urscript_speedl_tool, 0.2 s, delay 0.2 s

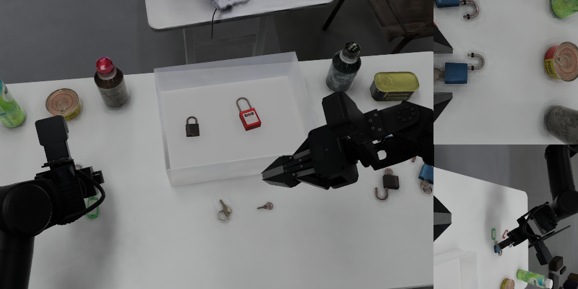R 90 618 284, -83 56 -7, -8 0 100, 0. L -279 823 366, -14 87 48, 96 0 28, 46. Camera 870, 0 88 48, 100 0 0

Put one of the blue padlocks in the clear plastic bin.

speedl(in_tool([0.000, 0.000, 0.000, 0.00, 0.00, 0.00]), a=5) # right
rq_move(255) # right
speedl(in_tool([0.001, 0.003, 0.080, -0.02, -0.01, 0.04]), a=5) # left
rq_move(141) # left
